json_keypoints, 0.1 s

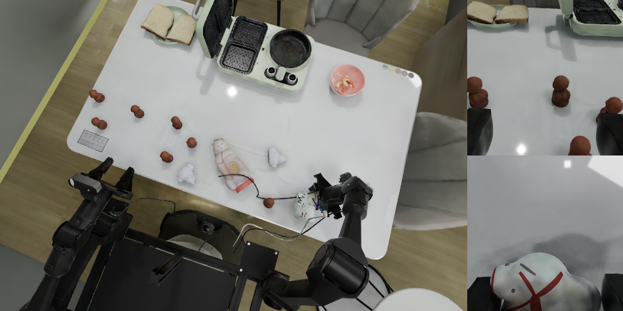R 319 -344 33, -11 17 -98, -72 -69 -4, 56. L 179 287 201, 95 -2 -31, -2 -100 0, 56. Camera 177 -74 944, 20 7 -98, 34 -94 0
{"right": {"points": [332.3, -364.2, 150.2, 346.7, -318.1, 33.9, 291.8, -370.6, 31.2]}, "left": {"points": [65.1, 289.9, 238.1, 178.2, 249.1, 201.2, 180.1, 324.8, 201.0]}}

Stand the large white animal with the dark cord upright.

{"right": {"points": [332.6, -364.2, 157.7, 332.8, -332.9, 40.6, 307.7, -357.0, 39.2]}, "left": {"points": [65.1, 289.8, 238.1, 178.3, 248.7, 201.3, 180.2, 325.0, 201.0]}}
